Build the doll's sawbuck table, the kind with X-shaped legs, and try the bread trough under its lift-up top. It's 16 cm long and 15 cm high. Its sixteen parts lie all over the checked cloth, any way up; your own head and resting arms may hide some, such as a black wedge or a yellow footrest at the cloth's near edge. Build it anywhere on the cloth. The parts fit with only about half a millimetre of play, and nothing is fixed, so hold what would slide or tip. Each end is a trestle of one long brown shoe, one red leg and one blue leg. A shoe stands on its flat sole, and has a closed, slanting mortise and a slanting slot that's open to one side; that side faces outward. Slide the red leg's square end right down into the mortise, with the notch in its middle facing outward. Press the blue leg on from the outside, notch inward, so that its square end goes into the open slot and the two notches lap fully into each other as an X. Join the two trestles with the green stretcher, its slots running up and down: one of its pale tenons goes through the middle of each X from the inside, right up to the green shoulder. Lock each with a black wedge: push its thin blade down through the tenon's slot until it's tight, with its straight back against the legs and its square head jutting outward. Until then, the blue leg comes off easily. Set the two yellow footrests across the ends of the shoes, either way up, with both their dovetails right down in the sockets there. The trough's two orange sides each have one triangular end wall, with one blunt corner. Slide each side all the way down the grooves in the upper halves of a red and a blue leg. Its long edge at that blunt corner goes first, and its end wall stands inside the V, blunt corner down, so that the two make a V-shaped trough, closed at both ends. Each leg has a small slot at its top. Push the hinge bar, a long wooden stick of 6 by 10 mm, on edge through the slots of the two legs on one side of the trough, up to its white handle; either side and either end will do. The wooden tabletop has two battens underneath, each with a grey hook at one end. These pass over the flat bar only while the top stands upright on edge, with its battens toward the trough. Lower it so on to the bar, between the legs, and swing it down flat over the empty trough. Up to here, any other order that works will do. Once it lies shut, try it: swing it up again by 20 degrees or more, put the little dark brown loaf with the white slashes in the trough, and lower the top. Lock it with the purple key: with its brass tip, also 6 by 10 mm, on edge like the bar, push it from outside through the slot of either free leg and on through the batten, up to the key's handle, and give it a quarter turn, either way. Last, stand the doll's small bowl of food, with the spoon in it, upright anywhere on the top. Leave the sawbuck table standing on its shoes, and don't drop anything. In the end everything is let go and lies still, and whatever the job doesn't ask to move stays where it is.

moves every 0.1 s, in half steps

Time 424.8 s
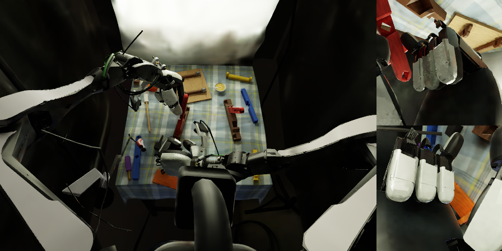C560 R496676335493588547598498519037 L499664361577539449525555580018

R496460507505500509495 L499500501500500500522
R500450500504498507495 L499500501500500500522
R503422506506502519500 L500500500500500500516
R502402517509506530500 L502498496499498499511
R502398523512508533500 L502498496499500499508
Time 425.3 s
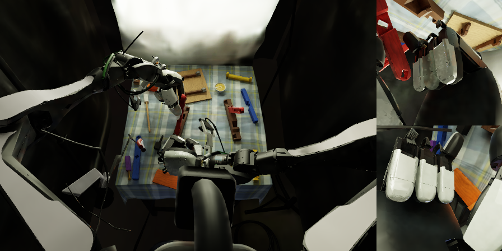C560 R498667333487588545598506518037 L499664361576540450525554581029

R508398523510506537500 L502498496497500500506
R508396520509502541500 L502498496497498500506
R509410522510502534500 L502498496497498500505
R516422526509500527500 L502498496499500499505
R520426528508498526500 L502498496497500497505
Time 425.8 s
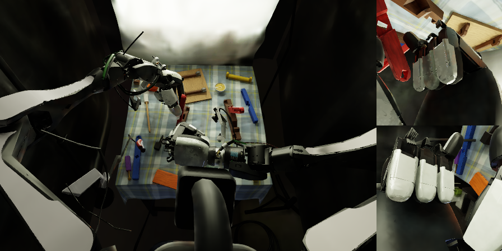C560 R501653335469584544595526517037 L499664361576541450525554581030

R525422529512496527500 L503496494496500498505
R526422528512496527500 L503496497496498498505
R536432529511492520500 L503498497499498499505
R543438531511488514500 L502498496499500499505
R550440536511488512500 L502498496497500500505
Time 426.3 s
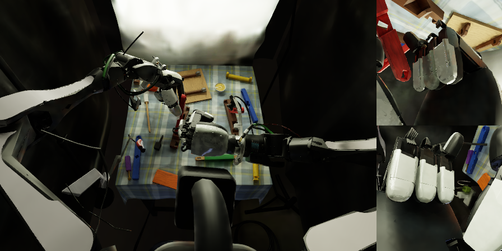C560 R509644339456580541590537524037 L499664361576541450525554581030

R551440534511490512500 L502496496
R553446533512488507500 L503498497
R553454530510486502500 L502498496
R554458531508484500500 L502498496
R554458531508484500500 L503498497
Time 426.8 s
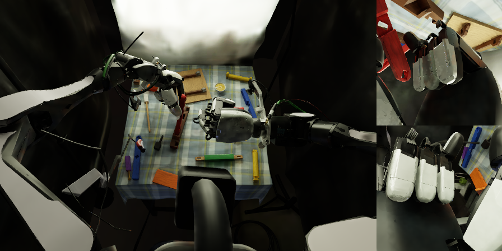C560 R522640345454581536588535533037 L499664361576541450525554581031

R560462532509488497500 L503498497
R565466532509490495500 L503496497
R568470532506492492500 L502496496
R542472521506494497500 L502498496
R543476520510502499500 L502498496
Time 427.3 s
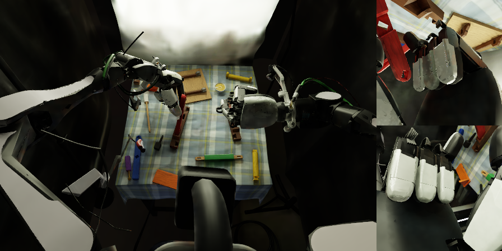C560 R537638353461585536590526535037 L499664361576541450525554581031

R552486517507506496500 L503498497
R562492519504508493500 L503498497
R544488511504504496500 L502498496
R541496511504504496500 L502496496
R548506516502506493500 L502496496
